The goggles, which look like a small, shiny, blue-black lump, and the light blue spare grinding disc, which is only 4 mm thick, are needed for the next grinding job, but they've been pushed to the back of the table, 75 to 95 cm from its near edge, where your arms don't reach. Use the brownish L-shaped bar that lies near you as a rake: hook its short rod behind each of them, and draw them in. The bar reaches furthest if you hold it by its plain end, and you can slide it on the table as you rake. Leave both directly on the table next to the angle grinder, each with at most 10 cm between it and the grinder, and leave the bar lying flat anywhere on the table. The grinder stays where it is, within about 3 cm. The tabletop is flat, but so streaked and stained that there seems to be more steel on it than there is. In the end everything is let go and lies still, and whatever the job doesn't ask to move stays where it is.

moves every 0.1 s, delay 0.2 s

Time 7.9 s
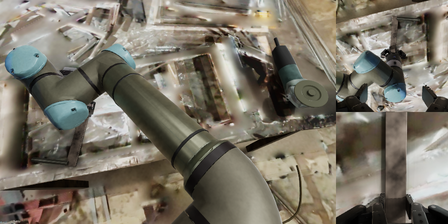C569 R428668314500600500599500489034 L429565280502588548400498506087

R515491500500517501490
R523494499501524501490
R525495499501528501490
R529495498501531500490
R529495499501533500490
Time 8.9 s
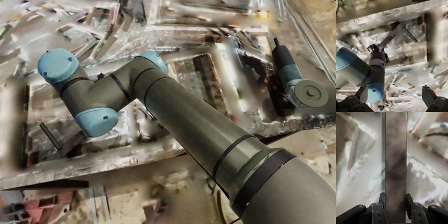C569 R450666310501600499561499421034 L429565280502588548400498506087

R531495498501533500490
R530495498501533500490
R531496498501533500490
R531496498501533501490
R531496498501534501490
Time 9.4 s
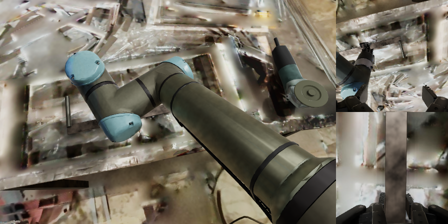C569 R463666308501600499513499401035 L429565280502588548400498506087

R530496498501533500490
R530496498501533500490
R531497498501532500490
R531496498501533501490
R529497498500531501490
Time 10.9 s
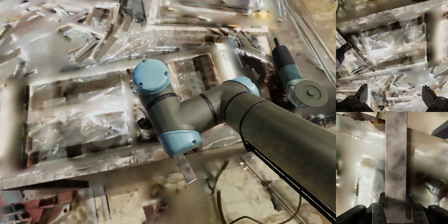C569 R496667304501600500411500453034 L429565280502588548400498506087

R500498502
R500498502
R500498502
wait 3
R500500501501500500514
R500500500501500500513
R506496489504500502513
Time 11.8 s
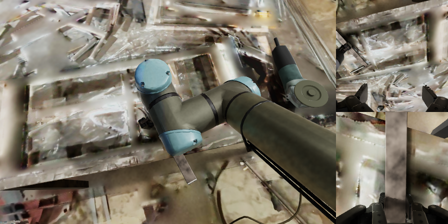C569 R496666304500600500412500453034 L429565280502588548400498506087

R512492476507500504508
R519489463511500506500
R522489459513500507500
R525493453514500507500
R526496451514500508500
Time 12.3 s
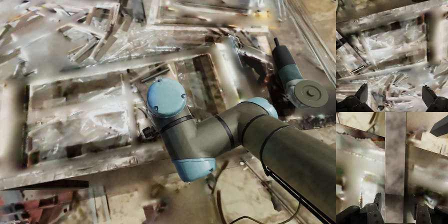C569 R501663294494599512412500453048 L429565280502588548400498506087

R526499450514500508500
R527500450514500508500
R526502451514500507500
R525504452514500507500
R517513467510500505500
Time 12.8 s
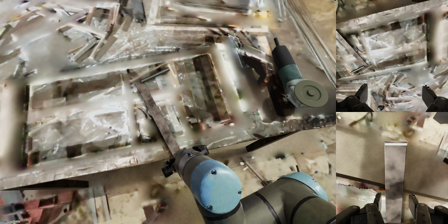C569 R513661272482592535412500453048 L429565280502588548400498506087

R510521481505500503500
R504525494
R502523496
R501514498
R501507498
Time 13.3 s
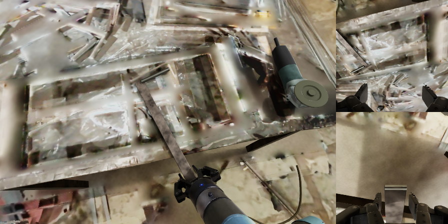C569 R518668263477587543412500453048 L429565280502588548400498506087

R501502498
R501502499
R500502499
R500502499
R500502499
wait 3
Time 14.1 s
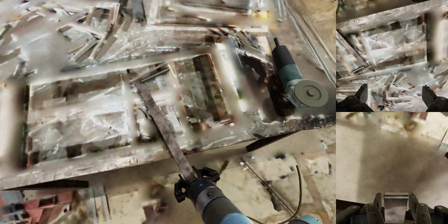C569 R518670263477587543412500453048 L429565280502588548400498506087

hold
R500499499500500500460
R500498499500500500460
R500487500500500500460
R500476501500500500466
R494476521501499500465
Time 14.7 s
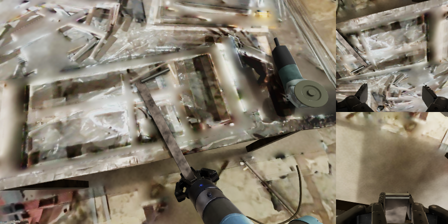C569 R518669263477588542412500453036 L429565280502588548400498506087

R489485539501499500465
R484494557
R484498559500498500490
R483499563
R483500562500497500490
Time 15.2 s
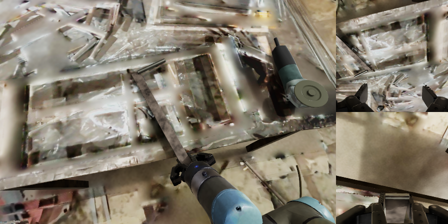C569 R513663279477587543412500452036 L429565280502588548400498506087

R483499562
R483500562500498500490
R483500562
R483500562500498500490
R483499562
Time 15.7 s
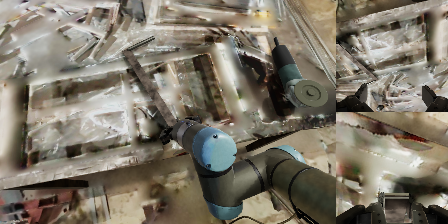C569 R505663307476588542414500449036 L429565280502588548400498506087

R484499562500497500490
R484500562
R484500562500497501490
R484500558
R486499554
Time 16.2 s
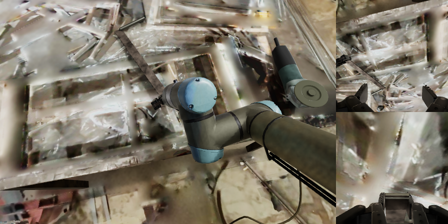C569 R497663335474588541416500446036 L429565280502588548400498506087

R489500542500499500490
R492500533
R496500516
R499500508
hold
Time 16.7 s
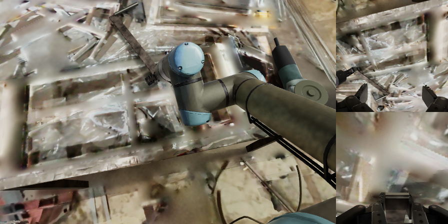C569 R492663353473587540417500445035 L429565280502588548400498506087

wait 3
R495500512
R490499523500499500490
R482499538500498500490
R478499542500497500490
R475500546
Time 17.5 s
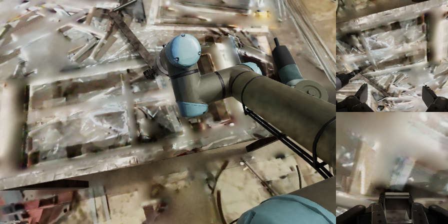C569 R490663360473588540417500444035 L429565280502588548400498506087

R476500545500497500490
R476500544
R477500542500497500490
R482500540
R486500539
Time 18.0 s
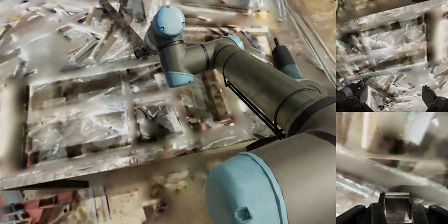C569 R480663381471588539419500441035 L429565280502588548400498506087

R497500540
R506500542
R519500539500501500490
R525500535500502500490
R532500529500503500490
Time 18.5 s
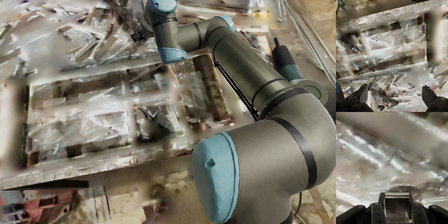C569 R478663397471588539420500440036 L429565280502588548400498506087

R534499528
R534500520500503500490
R534499514
R530500498
R525496487
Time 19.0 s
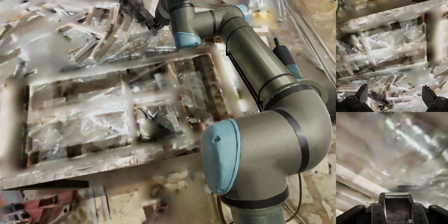C569 R492664409472588540418500443036 L429565280502588548400498506087

R520496478
R519496478
R521496475
R523496472501501500490
R527496467
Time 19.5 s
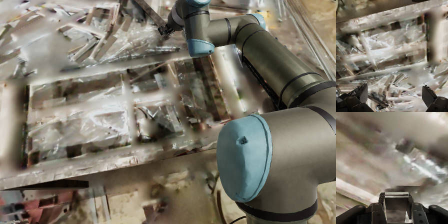C569 R504664401473588540417500444035 L429565280502588548400498506087

R530496465
R533496462
R533496461
R534496460
R534496460
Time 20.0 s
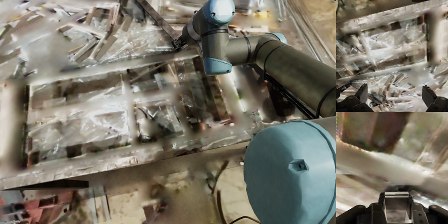C569 R518664385473588540417500445035 L429565280502588548400498506087

R534497460
R534497460
R534497460
R534497460500501500490
R534497460
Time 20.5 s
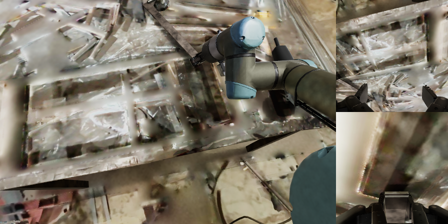C569 R533664366473588540417500445035 L429565280502588548400498506087

R535497460
R535497461
R535498460
R534498460
R534498460
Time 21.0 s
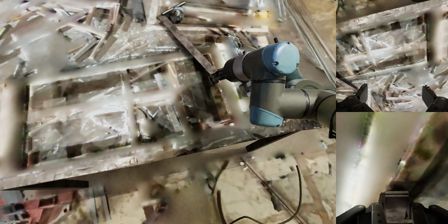C569 R549664348474588540416500446035 L429565280502588548400498506087

R534497461
R535498461
R535498460
R535498460
R534498460
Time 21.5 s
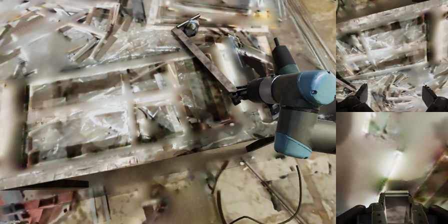C569 R565663329473588540416500446035 L429565280502588548400498506087

R534498461
R534499460
R535499460
R535499460
R535499460
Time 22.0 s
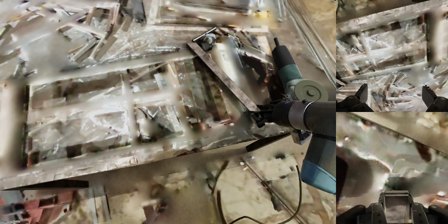C569 R581663311473588540416500446035 L429565280502588548400498506087

R534499460
R534499460
R535499460
R535499460
R534499461
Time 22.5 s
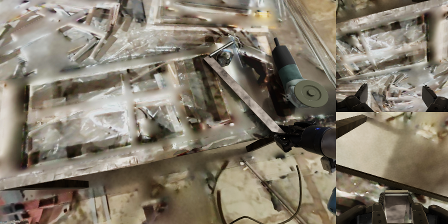C569 R596663293473588540416500446035 L429565280502588548400498506087

R534499461
R530500465
R527500469
R522500475
R520499477
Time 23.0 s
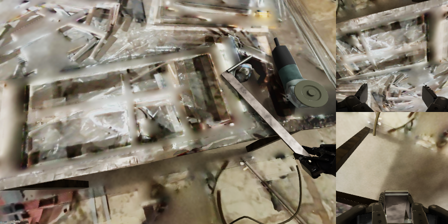C569 R611663276473587540416500446035 L429565280502588548400498506087

R517499479
R516499480
R510500488
R504500495
hold
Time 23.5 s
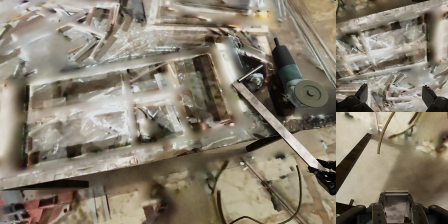C569 R619663267473587541416500446035 L429565280502588548400498506087

hold
R497505503
R495509506500498500490
R494512508
R494512508500497500490
R497508506
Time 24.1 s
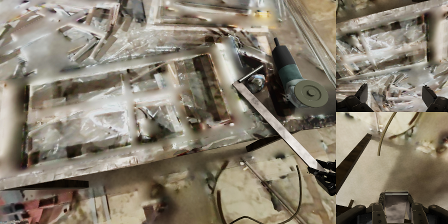C569 R618666268473587540417500444035 L429565280502588548400498506087

R498504503
R500504500500500500514
R500507500500500500509
R500506500500500500509
R499503500
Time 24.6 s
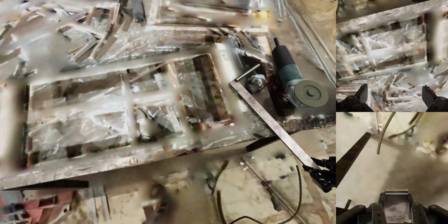C569 R617669270472587540418500443040 L429565280502588548400498506087

hold
hold
hold
R499499500500499500460
R500499500500500500460
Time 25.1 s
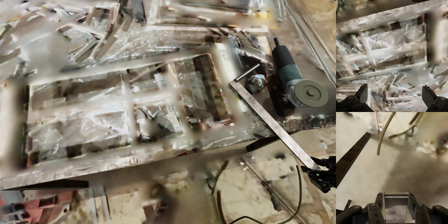C569 R617669270472587540418500443044 L429565280502588548400498506087

R498488502500500500460
R497477504500501500466
R481479515500502500466
R468490526501504500465
R456499534501505500490
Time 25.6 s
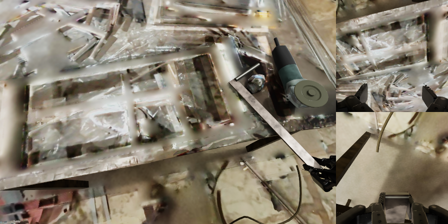C569 R616665271472588540417500444036 L429565280502588548400498506087

R456499534500505500490
R456500534500505500490
R457500534500505500490
R457500534500505500490
R456499534500505500490
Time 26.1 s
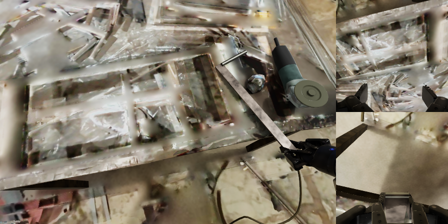C569 R595664287476587542413500451035 L429565280502588548400498506087

R457499535500506500490
R456500535500506500490
R457500535500506500490
R456500534500505500490
R456499534500505500490
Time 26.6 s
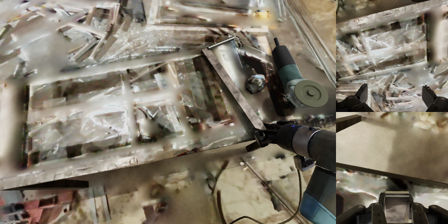C569 R576664302480588544409500459035 L429565280502588548400498506087

R456499535500505500490
R457499535500505500490
R457500535500505500490
R456500534500505500490
R456500534500506500490
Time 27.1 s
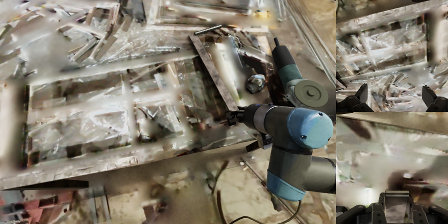C569 R558663316484588545406500466035 L429565280502588548400498506087

R456500534500506500490
R456500534500506500490
R456500534500505500490
R456500534500505500490
R458500533500505500490
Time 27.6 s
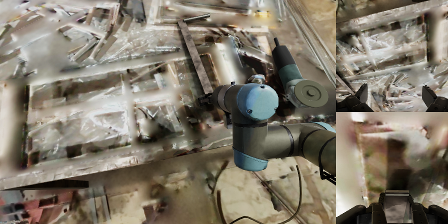C569 R536664333488588547403500476035 L429565280502588548400498506087

R459500531500505500490
R468499526500504500490
R474499521
R487500510
R494500504
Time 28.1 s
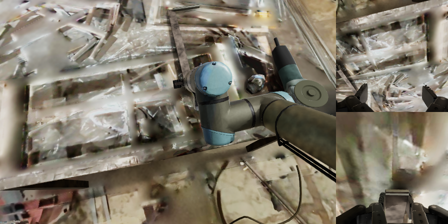C569 R520664346492588547402500482035 L429565280502588548400498506087

hold
hold
R497500511500501500490
R493500522500502500490
R490500532501503500490
R490500532
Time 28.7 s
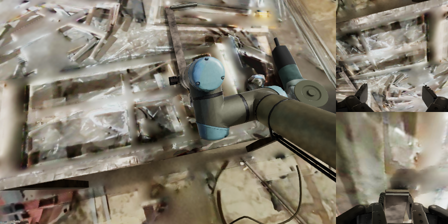C569 R517664350492588547401500483035 L429565280502588548400498506087

R490500533500502500490
R490500533500503500490
R489500532500503500490
R489500532500503500490
R489500532
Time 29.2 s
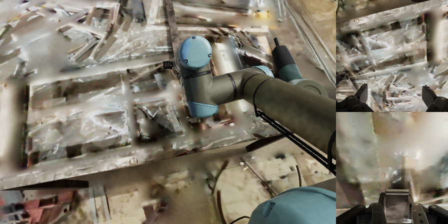C569 R513664365494587548401500488035 L429565280502588548400498506087

R490500533500502500490
R490500532500502500490
R490500533500503500490
R489500533
R489500533500503500490
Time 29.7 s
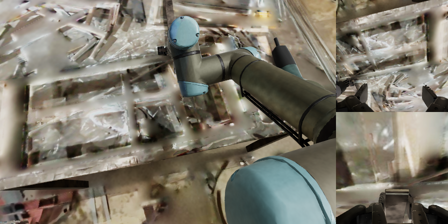C569 R508664380496588548400500491035 L429565280502588548400498506087

R489500532
R490500532500503500490
R490500532
R490500533500503500490
R494501532500503500490
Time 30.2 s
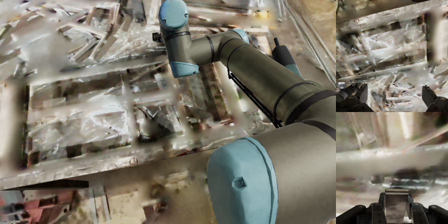C569 R504664394498588548400500495035 L429565280502588548400498506087

R498501532500504500490
R508501528500505500490
R517500526500506500490
R525501517500507500490
R527500512500506500490
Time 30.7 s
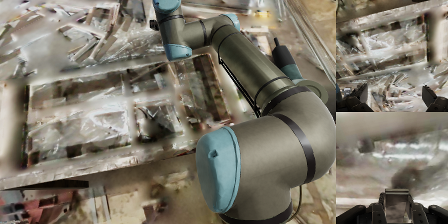C569 R504664408501588548400500501035 L429565280502588548400498506087

R529501506500506500490
R529499506501505500490
R529498504501505500490
R529496504501505500490
R526496496500505500490
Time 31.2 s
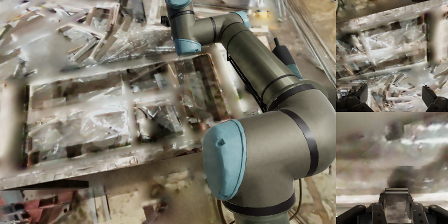C569 R515666411504588548400500509035 L429565280502588548400498506087

R523496489500505500490
R516496479500503500490
R510496475
R508497471501502500490
R509496470
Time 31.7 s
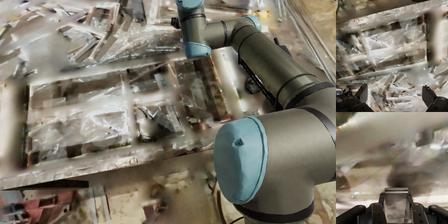C569 R525666405507588547401500515035 L429565280502588548400498506087

R510496470501503500490
R510496470500503500490
R512497471500503500490
R512497470500503500490
R513497471
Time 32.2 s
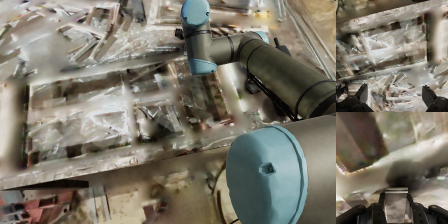C569 R529665391509588547402500519035 L429565280502588548400498506087

R513496471501503500490
R513496471
R513497471501503500490
R513497471
R514497471500503500490
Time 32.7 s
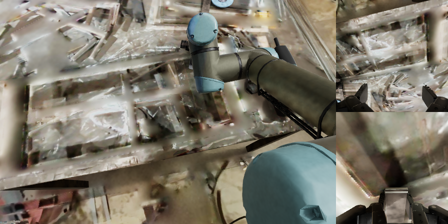C569 R534665377511588547402500522035 L429565280502588548400498506087

R513497471
R513497471500503500490
R513497471
R513497471501503500490
R513498471
